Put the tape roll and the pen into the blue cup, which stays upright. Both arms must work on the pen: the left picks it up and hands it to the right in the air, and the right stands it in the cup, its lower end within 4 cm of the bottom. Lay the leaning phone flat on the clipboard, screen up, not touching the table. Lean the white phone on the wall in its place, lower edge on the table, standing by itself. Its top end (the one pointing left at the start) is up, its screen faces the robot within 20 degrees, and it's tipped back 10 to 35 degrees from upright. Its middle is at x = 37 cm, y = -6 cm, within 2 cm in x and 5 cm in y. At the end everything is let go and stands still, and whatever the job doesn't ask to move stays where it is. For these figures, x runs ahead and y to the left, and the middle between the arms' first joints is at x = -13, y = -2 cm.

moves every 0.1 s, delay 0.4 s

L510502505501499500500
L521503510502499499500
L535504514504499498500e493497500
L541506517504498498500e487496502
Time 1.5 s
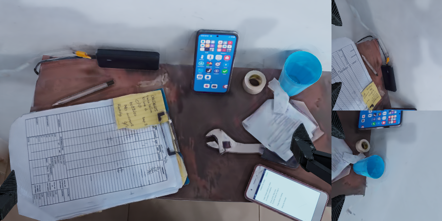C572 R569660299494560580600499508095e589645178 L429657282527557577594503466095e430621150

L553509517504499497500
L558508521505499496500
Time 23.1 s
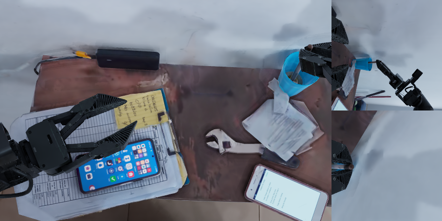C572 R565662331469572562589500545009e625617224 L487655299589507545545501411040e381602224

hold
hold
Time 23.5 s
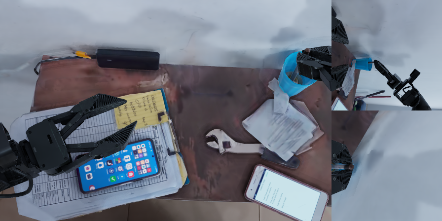C572 R565664330468572561589500546009e625618223 L487655299589507545545501411040e381602224

R500500500500500500518
R500500500500500500515
R500500500500500500507
hold
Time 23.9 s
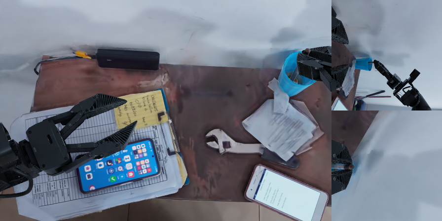C572 R565665330468572561589500546010e625618223 L487655299589507545545501411040e381602224

hold
hold
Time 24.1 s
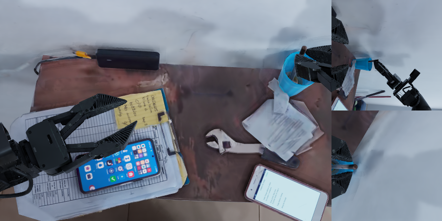C572 R565665330468572561589500546024e625618223 L487655299589507545545501411040e381602224

hold
R502495494
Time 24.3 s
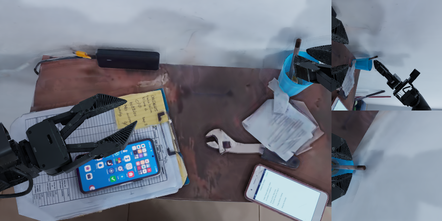C572 R565665330468572561589500546026e625618223 L487655299589507545545501411040e381602224

R504491488499499500500
R508492479498496497500
R509495472497494495500
R508501462495491492540
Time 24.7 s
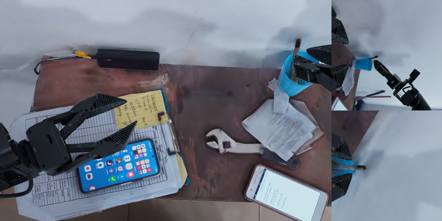C572 R565664330468572561589501546026e625618223 L487655299589507545545501411040e381602224

R507505455493489490540
R505511448492486489540
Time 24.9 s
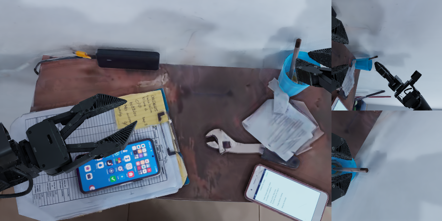C572 R565662326467574559588501548026e627615221 L487655299589507545545501411040e381602224

R505516446491485488537
R504521443490484487526
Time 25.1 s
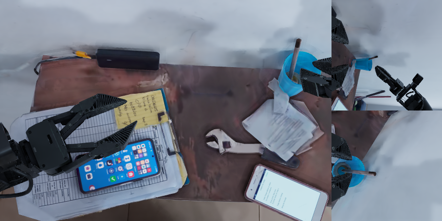C572 R566662318467577554585499553035e630611219 L487655299589507545545501411040e381602224

R502519445491484487515
R499520448491484488506e502489507
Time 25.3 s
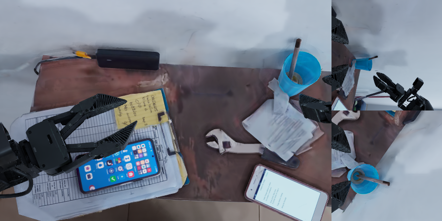C572 R566664308467582547579496562065e633607217 L487655299589507545545501411040e381602224

R495523451491483488500e498498513
R495523459492485489500
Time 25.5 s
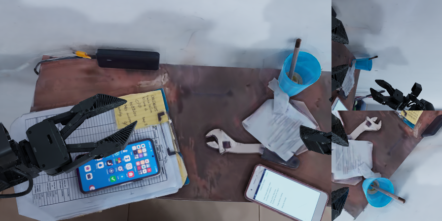C572 R567668298470587538573495568080e634604216 L487655299589507545545501411040e381602224

R490521465493486491500
R488519474494489493500
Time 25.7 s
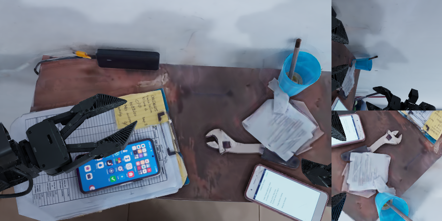C572 R566674284474593526562495579091e634602217 L487655299589507545545501411040e381602224

R489517481496491495500
R496508495499495497500
